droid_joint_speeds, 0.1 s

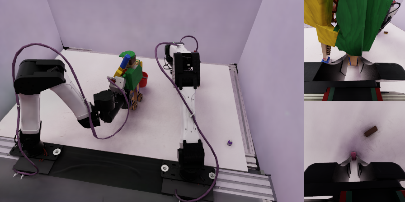R joints 13 145 126 -58 32 70, 530 -253 18, 30 -48 -83, -87 -50 -3, 17. L joints -66 110 36 72 -55 -3, 295 -8 102, 98 -19 -2, -19 -98 0, 32. Camera -346 -219 727, 70 11 -71, 15 -99 0

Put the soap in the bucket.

[-0.01, -0.29, -0.20, 0.03, -0.18, 0.04, 0.98, 0.01, 0.00, 0.00, 0.00, 0.01, 0.00, 0.79]
